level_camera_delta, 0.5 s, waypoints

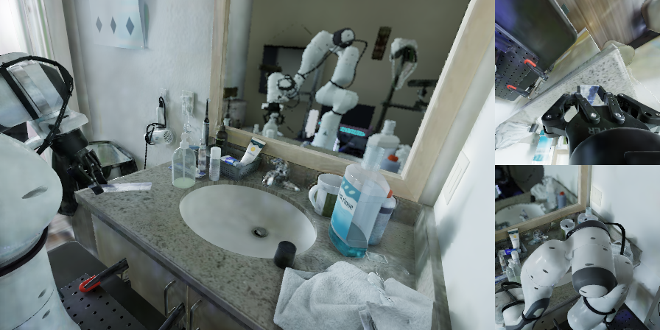R -375 362 598, 39 92 9, -29 3 96, 46. Camera 403, 4 39 92, 99 -11 0

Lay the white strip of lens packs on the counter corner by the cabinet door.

R478523516503500504461
